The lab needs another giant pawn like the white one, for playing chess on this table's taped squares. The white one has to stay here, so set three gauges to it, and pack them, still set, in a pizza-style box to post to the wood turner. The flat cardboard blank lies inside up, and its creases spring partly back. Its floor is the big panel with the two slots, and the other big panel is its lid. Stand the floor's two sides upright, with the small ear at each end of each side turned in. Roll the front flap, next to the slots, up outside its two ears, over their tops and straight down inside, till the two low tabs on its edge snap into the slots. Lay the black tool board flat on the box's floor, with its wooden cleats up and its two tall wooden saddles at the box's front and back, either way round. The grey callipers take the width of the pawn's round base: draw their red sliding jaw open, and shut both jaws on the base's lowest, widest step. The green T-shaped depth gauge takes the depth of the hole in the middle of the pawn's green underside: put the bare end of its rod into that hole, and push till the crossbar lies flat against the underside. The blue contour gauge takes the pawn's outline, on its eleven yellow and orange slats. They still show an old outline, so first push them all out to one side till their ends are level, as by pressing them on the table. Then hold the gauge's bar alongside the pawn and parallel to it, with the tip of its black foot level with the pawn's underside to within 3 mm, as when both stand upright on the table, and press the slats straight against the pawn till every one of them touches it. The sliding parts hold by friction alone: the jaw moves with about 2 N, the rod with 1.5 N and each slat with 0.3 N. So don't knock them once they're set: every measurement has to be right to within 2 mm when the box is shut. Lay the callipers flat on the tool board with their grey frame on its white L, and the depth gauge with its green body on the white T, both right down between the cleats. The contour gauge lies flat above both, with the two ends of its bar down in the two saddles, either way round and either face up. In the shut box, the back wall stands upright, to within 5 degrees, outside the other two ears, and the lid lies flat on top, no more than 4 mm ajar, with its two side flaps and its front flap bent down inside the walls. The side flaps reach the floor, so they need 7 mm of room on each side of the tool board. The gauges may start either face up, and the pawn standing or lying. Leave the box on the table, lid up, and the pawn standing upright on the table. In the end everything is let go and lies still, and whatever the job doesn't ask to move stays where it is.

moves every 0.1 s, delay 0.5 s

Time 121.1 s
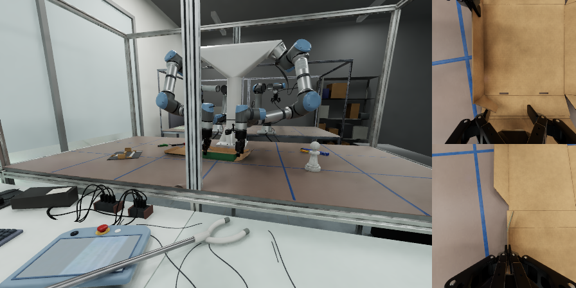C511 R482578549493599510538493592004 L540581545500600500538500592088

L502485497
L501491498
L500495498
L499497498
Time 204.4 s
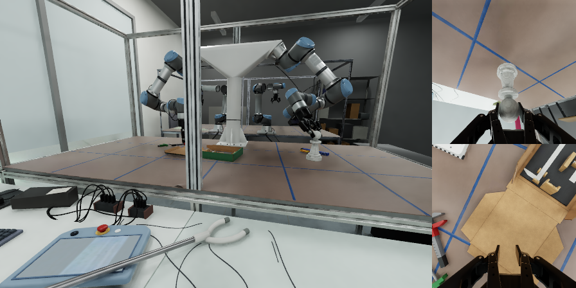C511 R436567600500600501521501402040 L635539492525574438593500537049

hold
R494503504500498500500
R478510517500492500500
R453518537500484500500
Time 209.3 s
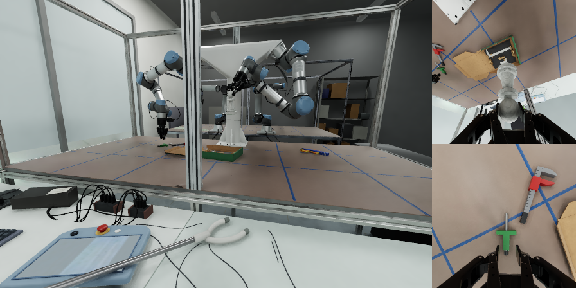C511 R383568647500600500575500434040 L522479573453578460565500424049

L498489512499505501490
L499494506
L499497503
L499498502
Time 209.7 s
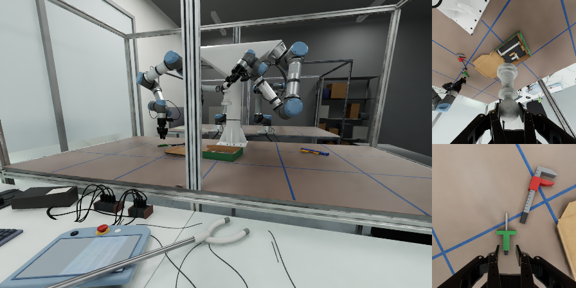C511 R383568647500600500575500434040 L516464590442575469548501412049

hold
hold
hold
hold
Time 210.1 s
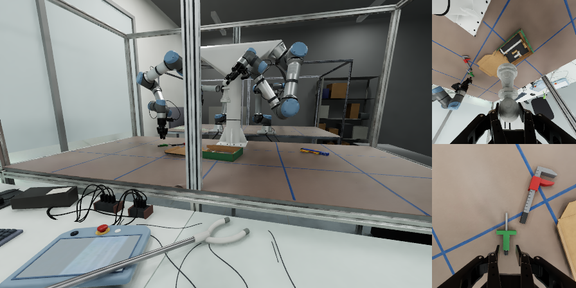C511 R383568647500600500576500434040 L516460594439574471543500410049

hold
R499506500500500500505
R498512500500500500505
R497516500500501500505
R498519499499501499505
R498519498
R498516498
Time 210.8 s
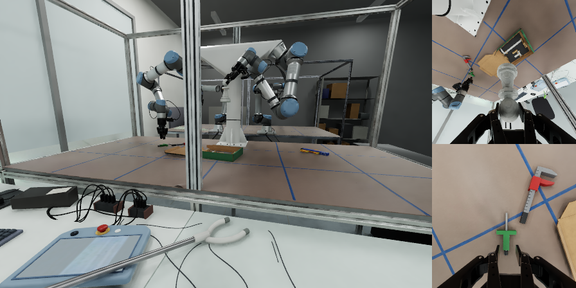C511 R383568647500600500576500434040 L516460594439574471543500410049

R499515498
R500514499
R500513499
R501513499
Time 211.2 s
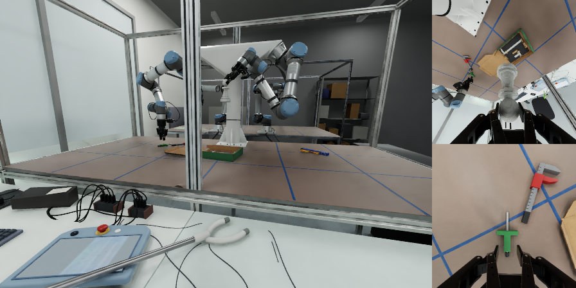C511 R382572648500600500575500434045 L516460594439574471543500410049

R501512499
R501511499
R501510499
R501509499
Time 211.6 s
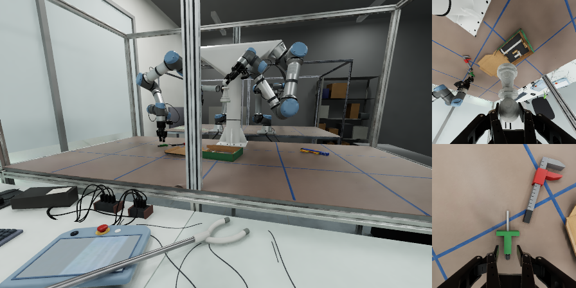C511 R381575647500600500575499434045 L515460594439574471543500410049

R501508499
R501507499
R501507499
R501506499
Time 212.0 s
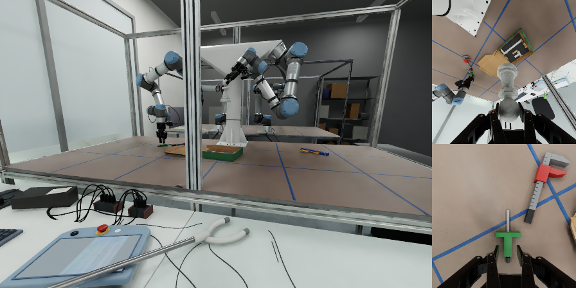C511 R381578647500600500575499434045 L516460594439574471543500410049

R501506500
R501505500
R501505500
R501505499
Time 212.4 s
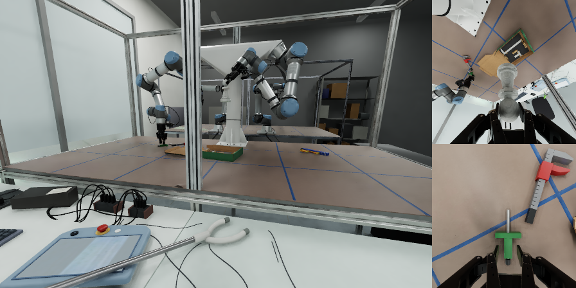C511 R381580647500600500575499434045 L516460594439574471543500410049

R501505499
R502505499
R502505499
R502504499
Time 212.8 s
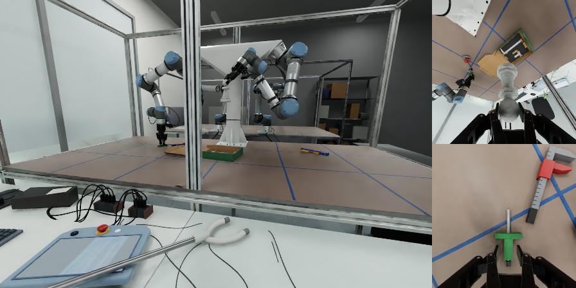C511 R381581647500600500575499434045 L516460594439574471543500410048

R502504499
R501504499
R501504500
R501503500
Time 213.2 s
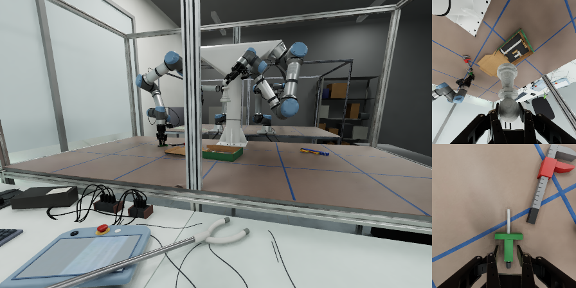C511 R381582647500600500575499434045 L516460594439574471543500410048

R501502500
R502501499
hold
hold
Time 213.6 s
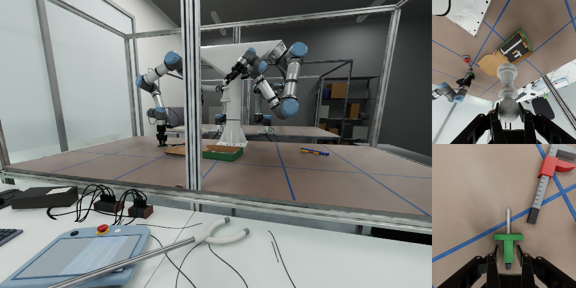C511 R381583647500600500575499434045 L516460594439574471543500410048

hold
hold
hold
hold
hold
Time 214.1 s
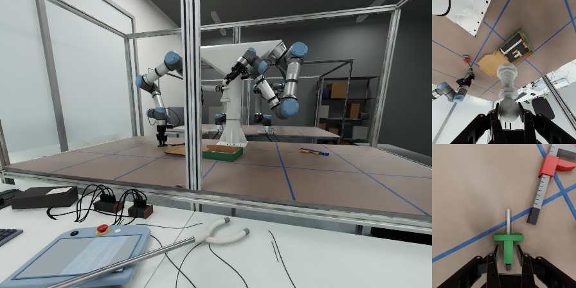C511 R381584647501600500575499434045 L516460594439574471543500410048

R499500501500501500460
R499500500500501500460
R499500500500501500460
hold
R499500500500500500466
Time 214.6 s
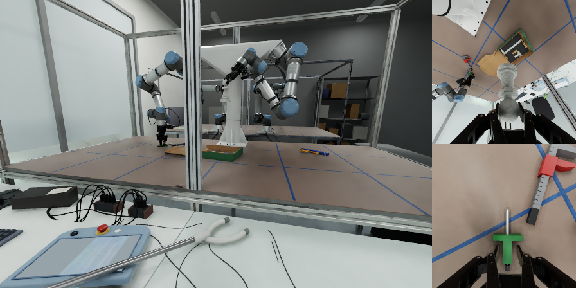C511 R381584647501600500575499434045 L516460594439574471543500410048

R500500500500500500479
R500500500500500500479
R500500500500500500480
hold
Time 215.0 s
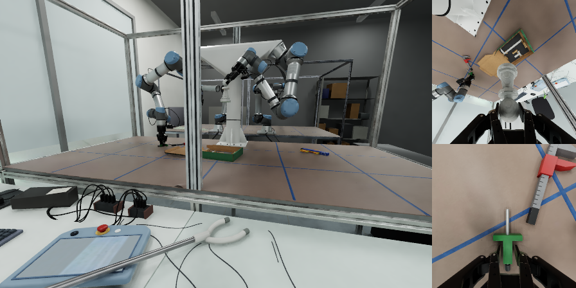C511 R381584647501600500574499433028 L516460594439574471543500410048

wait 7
R500494500
R500488500
R500476500
R500466500
R500458501
R500453501
R500463501
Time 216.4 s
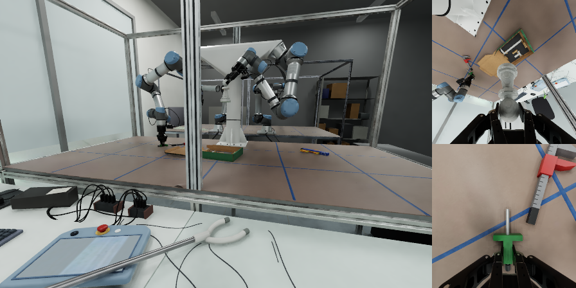C511 R381584647501600500574499433021 L516460594439574471543500410048

R500474500
R500485500
R500492500
R500496500
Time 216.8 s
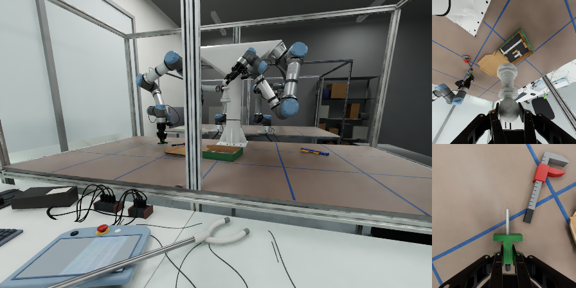C511 R381577647501600499574499433021 L516460594439574471543500410048

R500498500
R500499501
R499499501
R499500500
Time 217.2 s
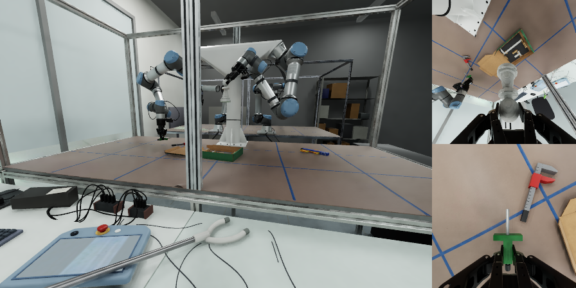C511 R381570647501600499574499433021 L516460594439574471543500410048

R500500500
hold
hold
R506501495499500500490
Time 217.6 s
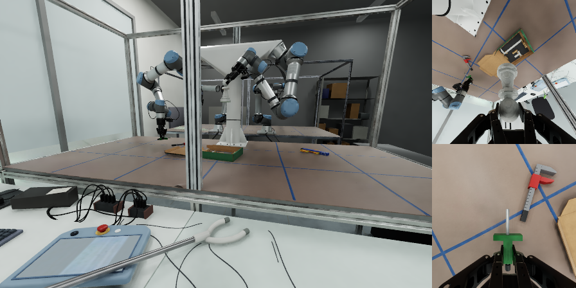C511 R381569647501600500574499433021 L516460594439574471543500410048

R522501482494501498490
R549500464487502495490
R583495445478505490490
R617487432471509484490
R600487444476508485490
R621476443474513478490
R592479461481510482490
R613467460479514474490
R628453462479518467490
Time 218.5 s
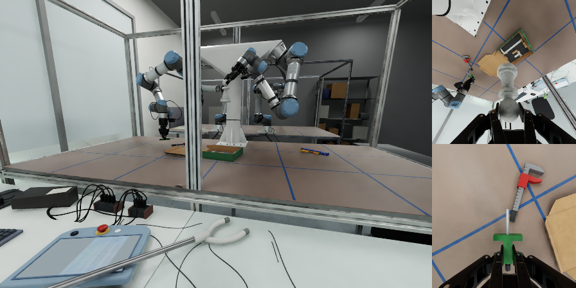C511 R391569640504599490573491432021 L516460594439574471543500410048

R606459471483515471490
R612448475484519465490
R605443482487520463490
R596442487490520463490
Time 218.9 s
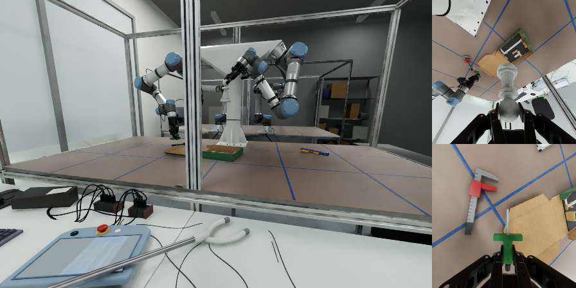C511 R417565627516594469564466431021 L516460594439574471543500410048

R577450491493516469490
R552464495496511478490
R531478498498507487490
R517488499499504493490
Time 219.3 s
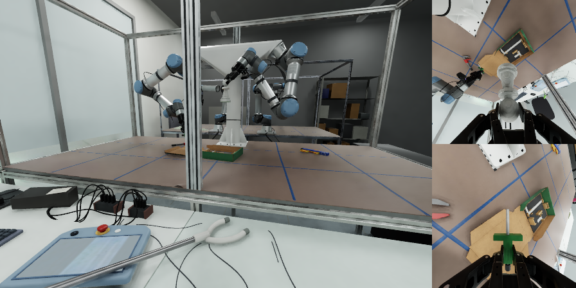C511 R444555619533581452542442431021 L516460594439574471543500410048

R509494500499502496490
R505497500
R504498500
R502499500
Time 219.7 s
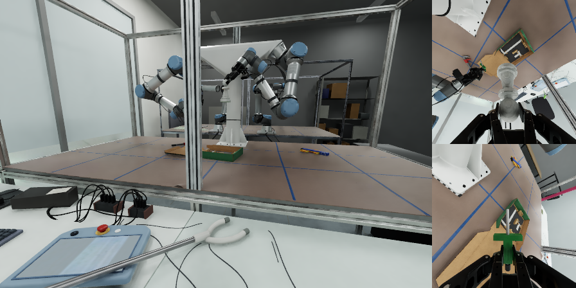C511 R463543617545567442516430431021 L516460594439574471543500410048

hold
hold
hold
R504501497500501498490
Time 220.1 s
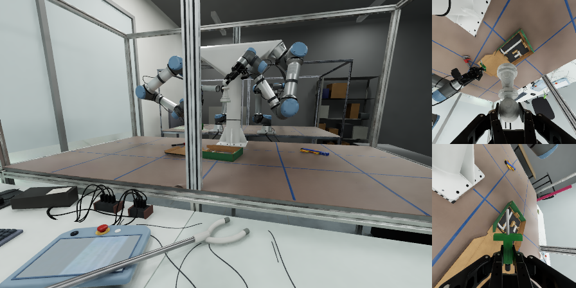C511 R466541617547565440511428431021 L516460594439574471543500410048

R517501490499505490490
R537499480498511479490
R558496468498517465490
R578491460499523452490
R591484454501526440490
R598476452503528431490
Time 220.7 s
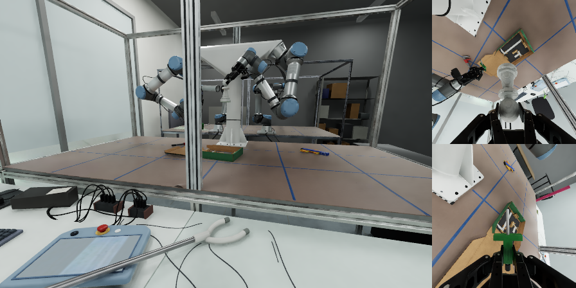C511 R467541617547564440510428431021 L516460594439574471543500410048

R599470454505528426490
R593467459507526425490
R582467465508522430490
R567470473508518439490
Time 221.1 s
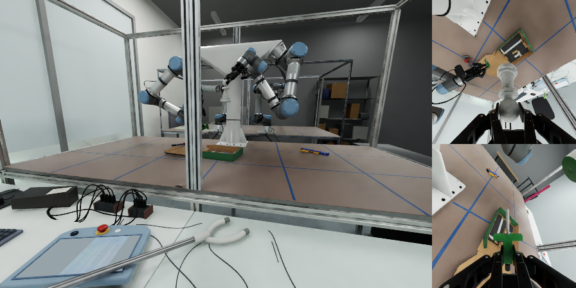C511 R479540610554550432483428433021 L516460594439574471543500410048

R549476481507513453490
R531484488505508469490
R517491493503504482490
R508495497501502491490
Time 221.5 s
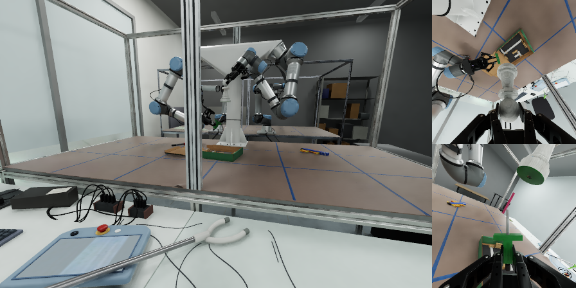C511 R503534599557519420432457441021 L516460594439574471543500410048

R504498498501501496490
hold
hold
hold
